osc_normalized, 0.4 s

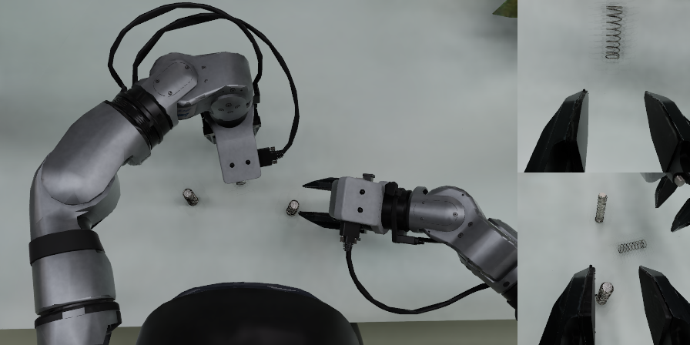R 211 -59 123, 19 84 -50, 98 -14 13, 31. L 315 45 83, -1 0 -100, -20 98 0, 41. Camera 99 7 718, 24 0 -97, 0 -100 0

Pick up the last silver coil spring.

[-0.008, 0.029, 0.113, 0.240, -0.149, -0.056, 0.20, -0.002, 0.000, -0.001, 0.004, -0.002, 0.004, -0.02]
